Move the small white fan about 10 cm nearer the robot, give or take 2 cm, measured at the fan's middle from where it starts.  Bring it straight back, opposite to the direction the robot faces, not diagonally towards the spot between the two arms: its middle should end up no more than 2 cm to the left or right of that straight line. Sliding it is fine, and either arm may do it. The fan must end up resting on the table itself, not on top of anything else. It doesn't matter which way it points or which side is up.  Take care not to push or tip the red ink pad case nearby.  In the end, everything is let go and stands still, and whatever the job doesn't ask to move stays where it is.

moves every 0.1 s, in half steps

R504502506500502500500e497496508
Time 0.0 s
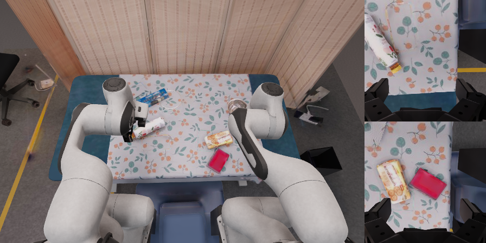C562 R572724352498600496498496400085e572637237 L449722356498600499496499400085e446638238

R516508525500508498500e492488529
R536520553500518496500e487474563
R562536585500530494500e482462607
R588560613499538492500e482452655
R610586633495544490500e491450698
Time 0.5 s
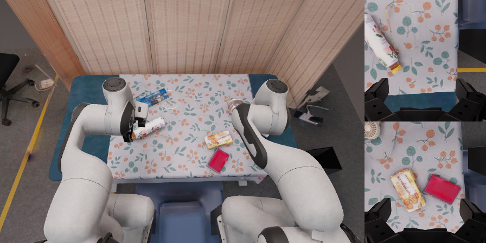C562 R580727362499600501483501401085e570634247 L449722356498600499496499400085e446638238

R629612644493548489500e508460731
R641636645493550491500e531478749
R646654638492550495500e557502751
R647668624494550498500e578526737
R640670605496548500500e592546714
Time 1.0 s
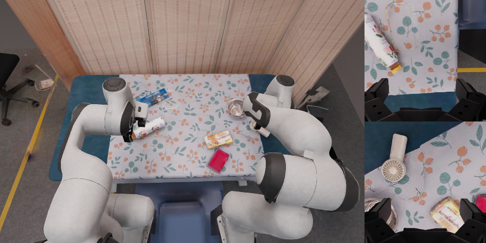C562 R606751384502600500453501412085e576631283 L449722356498600499496499400085e446638238

R630666584498544502500e596560682
R613648565500538502500e593564646
R589620549502530504500e582560607
R558582534502520502500e559544571
R526544526502512500500e533526539
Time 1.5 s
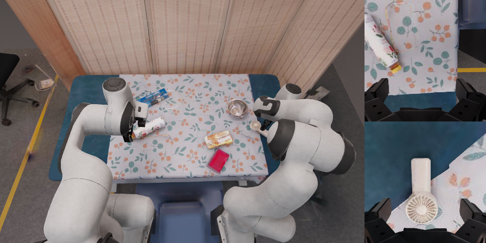C562 R624775393499600499435499424085e590640307 L449722356498600499496499400085e446638238

R507516519502506498500
R499500514
R499498508
R502500504
R504502500
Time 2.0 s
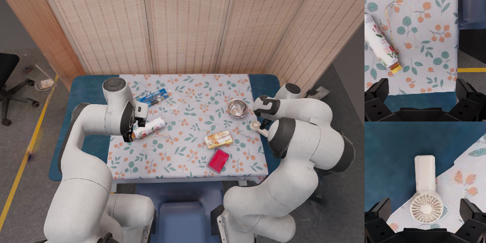C562 R624776395499600500434499425085e591641309 L449722356498600499496499400085e446638238

R504502500
R504502500
R504502500
hold
hold
hold
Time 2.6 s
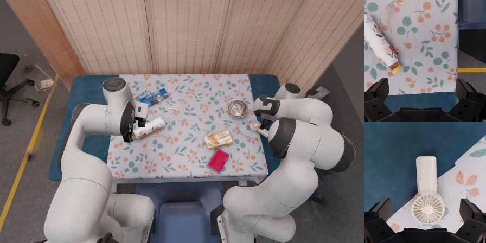C562 R625776395500600500434500425085e591641309 L449722356498600499496499400085e446638238

hold
hold
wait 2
R509530489500498500500
R516552479500494500500
R522566474498494500500
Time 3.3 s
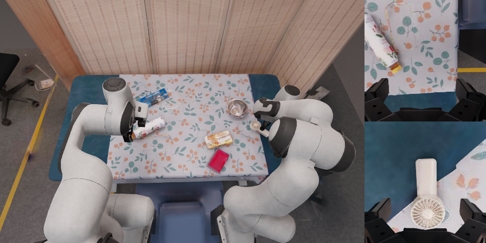C562 R625778394501600501434501425085e592642309 L449722356498600499496499400085e446638238

R520560475498492502500
R515552485498494502500
R512542495500494500500
R508536501
R508530503
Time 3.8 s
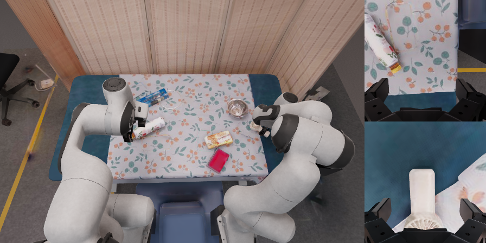C562 R627789391500600500435500424085e596646314 L449722356498600499496499400085e446638238

R508526501
R510522501
R510522501
R512520503
R512522503
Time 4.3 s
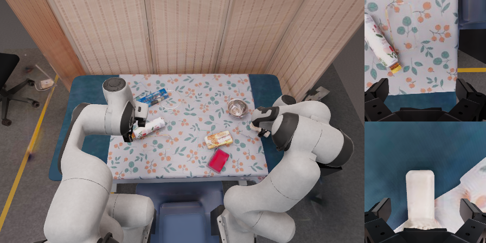C562 R627793391500600500435500424085e597648316 L449722356498600499496499400085e446638238

R512516503
R512510505
R512506505
R512502507
R512502507
R512502507
R512502505
R512502505
